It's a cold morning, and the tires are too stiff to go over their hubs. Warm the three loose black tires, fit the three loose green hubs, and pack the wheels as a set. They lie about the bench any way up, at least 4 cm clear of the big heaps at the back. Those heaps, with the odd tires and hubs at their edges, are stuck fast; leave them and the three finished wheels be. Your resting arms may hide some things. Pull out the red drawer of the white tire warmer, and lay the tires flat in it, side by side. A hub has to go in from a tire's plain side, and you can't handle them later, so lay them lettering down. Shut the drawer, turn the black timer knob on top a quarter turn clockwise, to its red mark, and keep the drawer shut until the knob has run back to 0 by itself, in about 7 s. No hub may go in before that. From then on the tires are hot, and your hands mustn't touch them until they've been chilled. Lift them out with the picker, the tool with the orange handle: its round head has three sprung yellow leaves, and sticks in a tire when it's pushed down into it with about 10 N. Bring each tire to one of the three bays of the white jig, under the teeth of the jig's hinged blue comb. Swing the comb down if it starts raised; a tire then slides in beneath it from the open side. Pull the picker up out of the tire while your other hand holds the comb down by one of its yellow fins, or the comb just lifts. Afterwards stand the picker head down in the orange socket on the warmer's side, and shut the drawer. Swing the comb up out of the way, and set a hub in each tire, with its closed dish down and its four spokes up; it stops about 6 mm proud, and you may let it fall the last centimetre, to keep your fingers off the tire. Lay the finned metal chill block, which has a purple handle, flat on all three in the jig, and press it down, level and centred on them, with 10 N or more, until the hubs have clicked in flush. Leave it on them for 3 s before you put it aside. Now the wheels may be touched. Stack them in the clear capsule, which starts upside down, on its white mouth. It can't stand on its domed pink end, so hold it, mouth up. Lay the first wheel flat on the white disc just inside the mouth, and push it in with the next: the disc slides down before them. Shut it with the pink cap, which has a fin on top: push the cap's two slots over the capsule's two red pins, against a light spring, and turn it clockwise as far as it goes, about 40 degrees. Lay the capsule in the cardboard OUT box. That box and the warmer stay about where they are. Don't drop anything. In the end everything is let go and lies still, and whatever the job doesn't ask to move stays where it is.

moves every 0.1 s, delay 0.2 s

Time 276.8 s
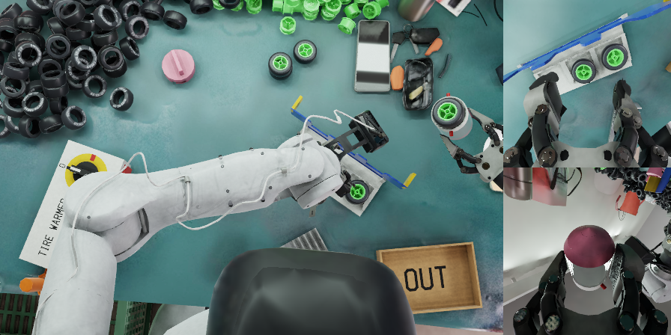C580 R588770321433513573432528432060e635700225 L543800300533592521555499417065e447727273

L498510500
L498508501500500502500
L498508500
L499508501501501501500
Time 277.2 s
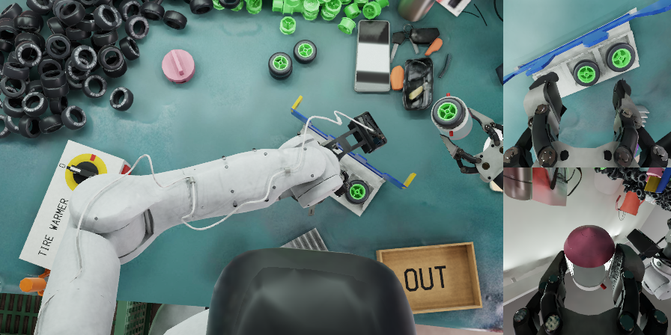C580 R588770321433513573432528432060e635700225 L542804300531593521555501416065e448728272

L499508501
L499506500500501501500
L500503500
L500501500
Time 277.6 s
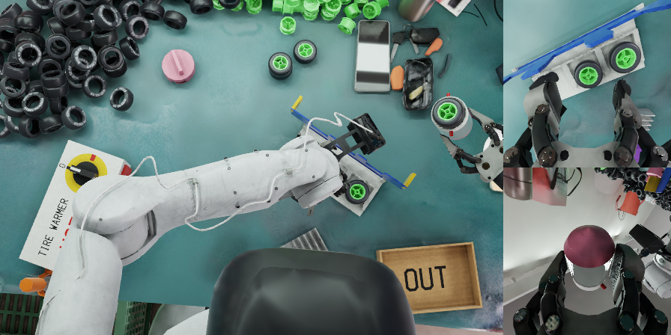C580 R588770321433513573432528432060e635700225 L542807301530593522554502416065e449728272

hold
hold
L499504500
L499508500
L499511499
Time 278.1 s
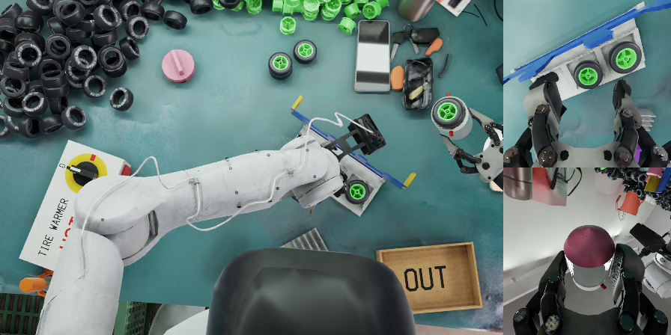C580 R588770321433513573432528432060e635700225 L542808301530593521553502415065e450728271

L500511498
L500511499
L500511499
L499511499
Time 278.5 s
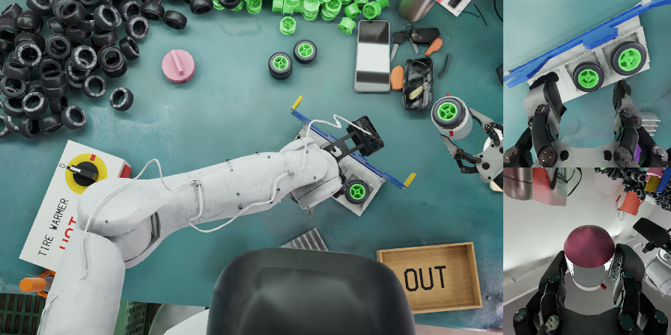C580 R588770321433513573432528432060e635700225 L542811301530593522553502415065e450730271

L500511499
L500511499
L500509499
L500508499
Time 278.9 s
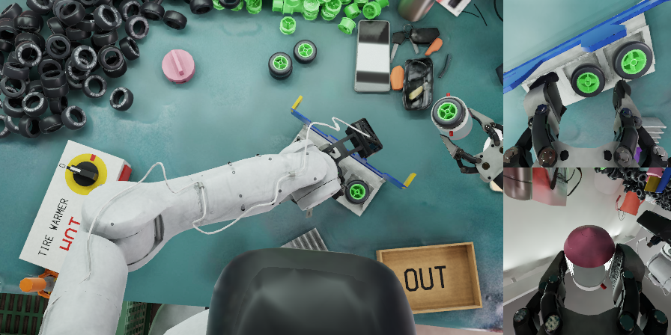C580 R588770321433513573432528432060e635700225 L542815300530593522553502415065e452731269

L500508500
L500509499
L499507499
L499504499500500500460
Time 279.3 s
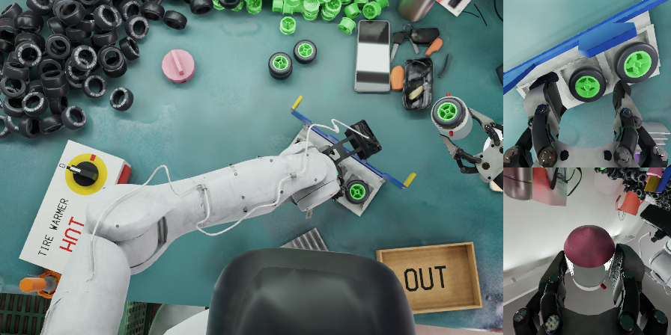C580 R588770321433513573432528432060e635700225 L542818300530593522553502415065e453732269

L500501500500500500460
L500501500500500500460
L500501500500500500460
L500501500500500500460
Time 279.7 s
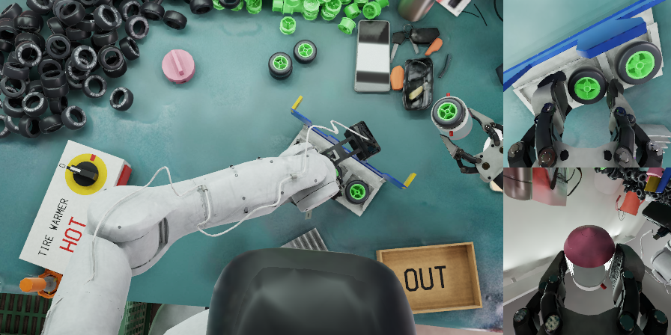C580 R588770321433513573432528432060e635700225 L542819300530593521553502415048e453732268

L499501500500500500460
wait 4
L499488500
L500476500
L502458498500498497490
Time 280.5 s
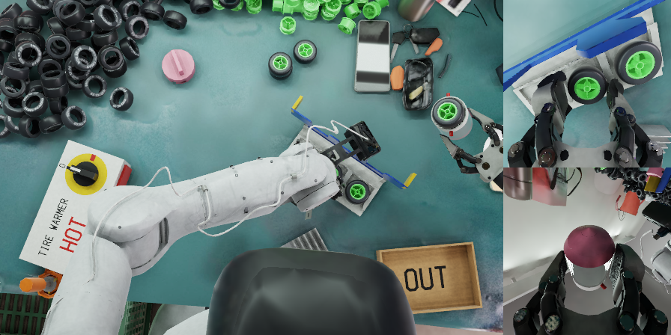C580 R588770321433513573432528432060e635700225 L541819300530593521553502415048e452732268

L502447494500497495490
L502443489499496492490
L504443487499496491490
L507444490499495490490e483500498
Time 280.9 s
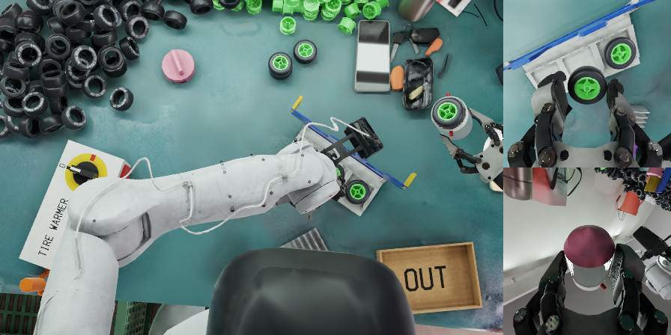C580 R588770321433513573432528432060e635700225 L541806298531593521556500417048e447729271

L512443493499495489490e490502498
L520447500499494489490
L526451507499494489490
L533455516499495490490
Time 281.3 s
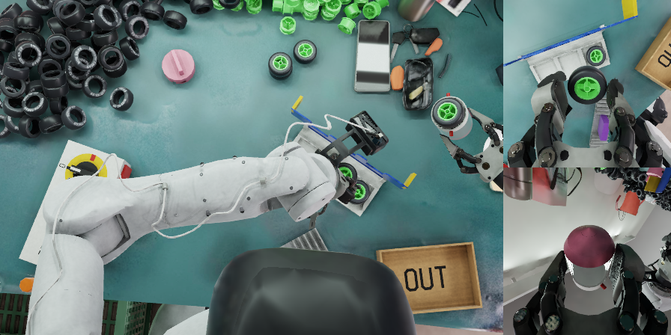C580 R588770321433513573432528432060e635700225 L545782294543587522562490422048e440728272

L536458521499495490490
L537460524499494490490
L537461523499494491490
L537461523499495491490
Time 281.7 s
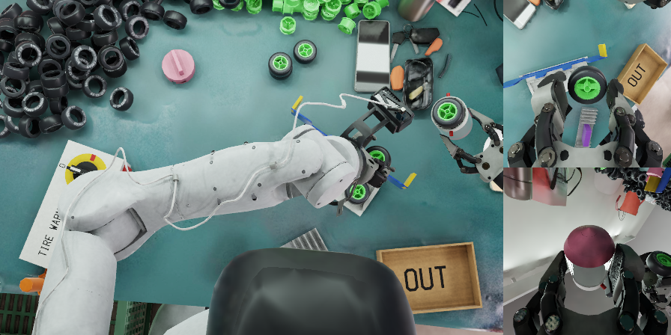C580 R588770321433513573432528432060e635700225 L556767299552582524565480426048e446726273

L537461523499495491490
L522476514499497494490
L508490504
hold
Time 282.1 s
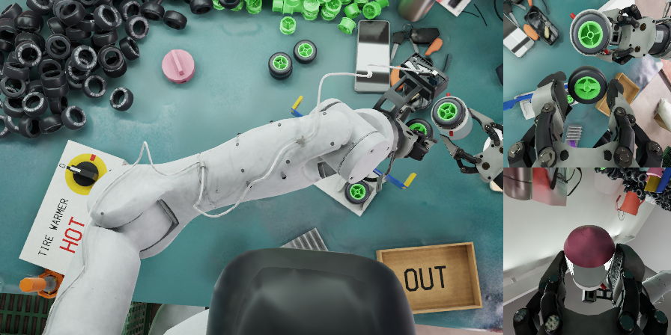C580 R588770321433513573432528432060e635700225 L572751308561575527567470432048e458722274

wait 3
L506498506
L511498511
L519497519
L523498523
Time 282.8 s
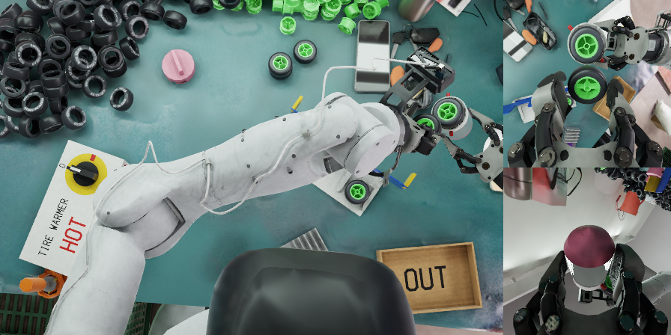C580 R588770321433513573432528432060e635700225 L575750310562574526567469432048e462720274

L519498520
L510502510
L506506504
L504509499
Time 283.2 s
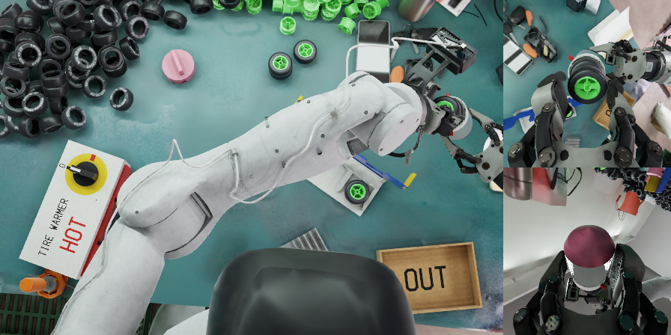C580 R588770321433513573432528432060e635700225 L582750316562574526566469432048e470715274

L503511497
L503513497e500499500
L504513497e502497501
L503511500
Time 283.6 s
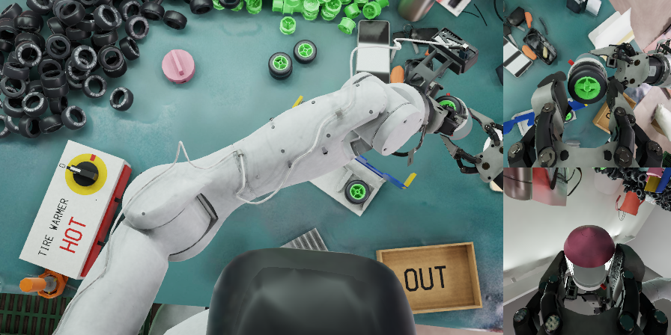C580 R588770320433513573432528432060e635700225 L584752317562574527567469433048e472715273

L503511500
R499498500 L502510498
L501507498
L500504499
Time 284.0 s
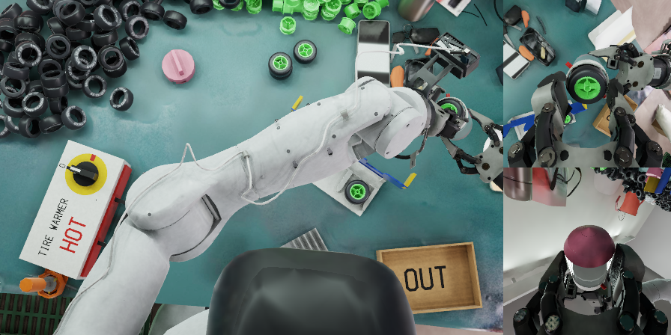C580 R588770320433513573432528432060e635700225 L585756317562574527567469432048e473715273

L499499500
L498494501
L499494501
L499497502
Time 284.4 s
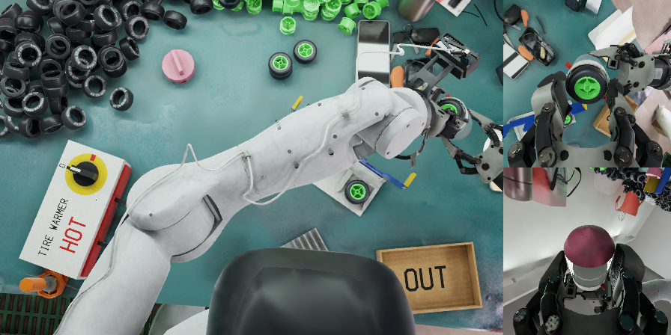C580 R588770320433513573432528432060e635700225 L586756317562574527567469432048e473715273

L499499501
hold
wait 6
L500500500500499500518
L500500500500499500518
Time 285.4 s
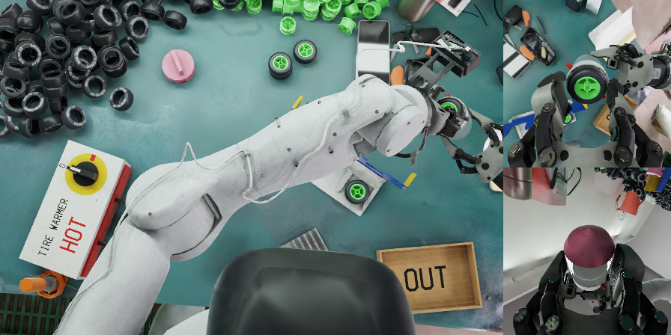C580 R588770320433513573432528432060e635700225 L585755317562574527567469432048e473714274

L500500500500500500516
hold
hold
hold
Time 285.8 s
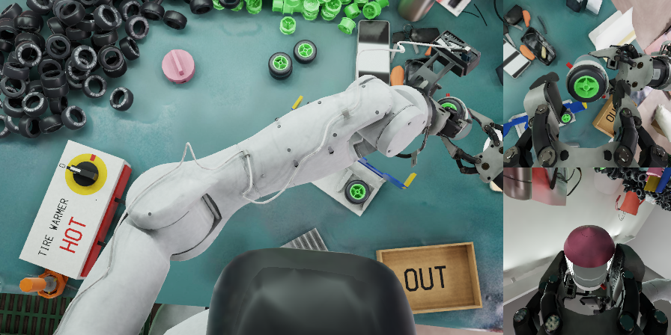C580 R588770320433513573432528432060e635700225 L585755317561574527567469433064e473714274

hold
L491486499
L483470498
L479483491501501502500
L479507483502503505500
L480522479501503507500
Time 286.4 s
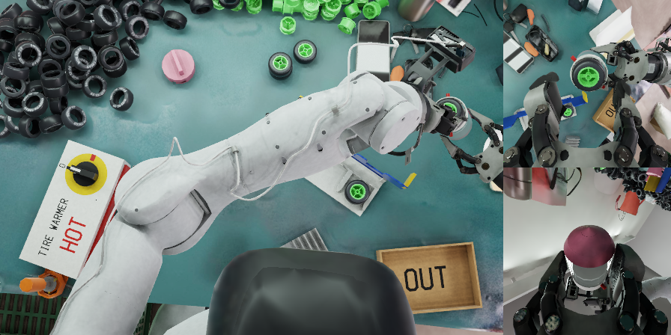C580 R588770320433513573432528432060e635700225 L582750317561575526568469433065e470713275

L480523478501503506500
L480524478501503506500
L481525479500502506500
L481524478500502506500
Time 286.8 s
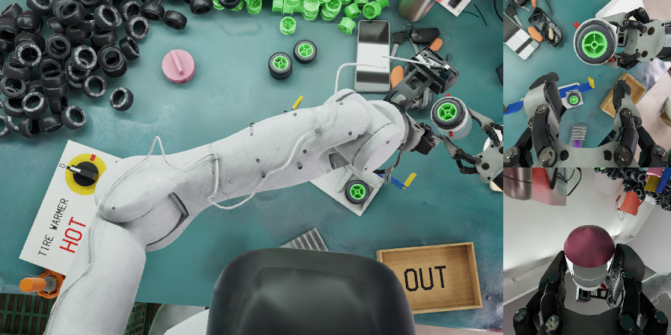C580 R588770320433513573432528432060e635700225 L572755309555579526567476430065e461717277

L480525477500503506500
L481525478500503506500
L482526480501502506500
L483528480501503506500
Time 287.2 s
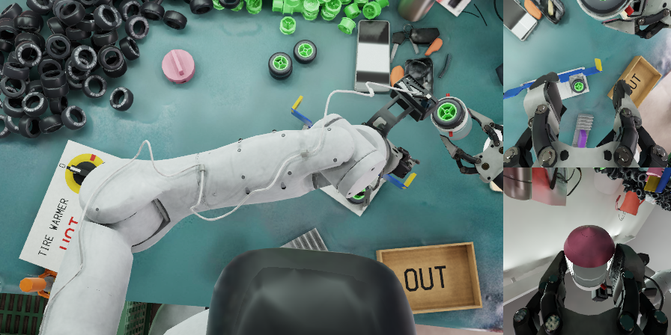C580 R588770320433513573432528432060e635700225 L564765302549583525567482428065e455720276

L484529480500503506500
L488532484500503506500
L491536487500503507500
L492536490500502507500
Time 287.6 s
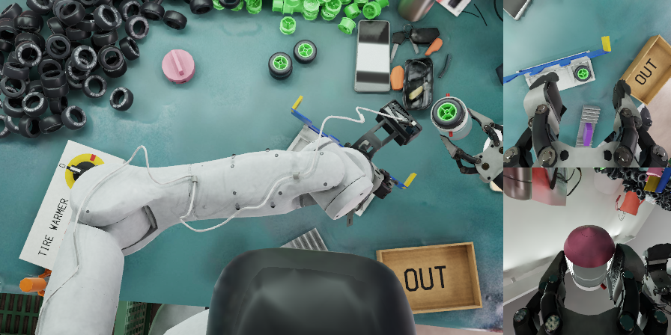C580 R588770320433513573432528432060e635700225 L557775295543587525565489425065e451723275

L498536493501502506500
L502536495501503506500e514512490
L502535496500503506500e516512489
L502523496499501503500
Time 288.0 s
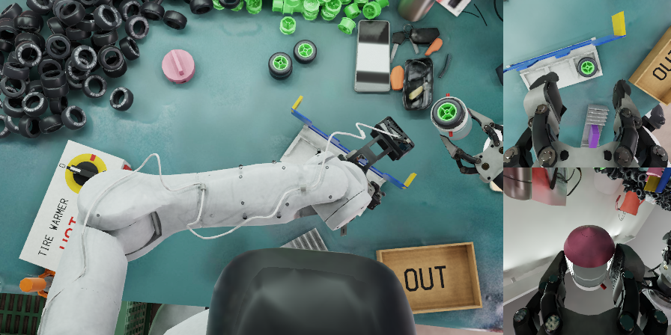C580 R588770320433513573432528432060e635700225 L554789293536590525564496423065e452726273

L502519498500500503500
L503518498500501503500
L503518497500502503500
L502514498
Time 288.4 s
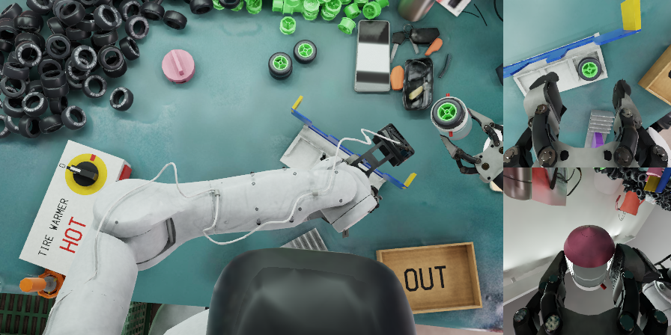C580 R588770320433513573432528432060e635700225 L555798292532592524563499422065e457729270

L502512498
L502510498500501501500
L501509498
L502508498500501502500
